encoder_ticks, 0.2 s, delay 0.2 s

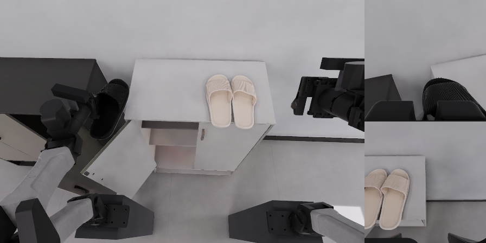R joints 8 66 73 -49 6 5, 298 -305 211, 74 0 -68, 0 -100 0, 73. L joints 13 67 29 25 22 11, 369 362 119, 97 -16 -20, -18 -98 -11, 3. Camera -33 37 736, 46 3 -89, 4 -100 -1
2135,2804,2875,1489,2114,2109,73,2199,2809,2380,2335,2297,2174,3

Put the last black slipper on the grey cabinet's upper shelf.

2135,2804,2875,1489,2114,2109,74,2355,2787,2360,2252,2453,2243,0
